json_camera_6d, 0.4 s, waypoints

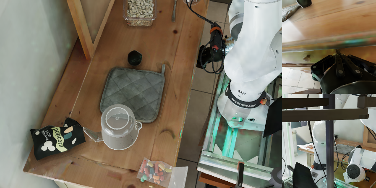R 195 -135 1477, -85 25 47, 16 -72 67, 0. Camera 1122, 0 -49 -87
{"arm": {"position": [0.195, -0.135, 1.477], "rotation": [-0.510, -0.642, -0.572, 0.160, -0.724, 0.671], "gripper": 0.000}}

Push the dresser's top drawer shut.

{"arm": {"position": [0.192, -0.139, 1.478], "rotation": [-0.501, -0.642, -0.581, 0.157, -0.727, 0.668], "gripper": 0.000}}
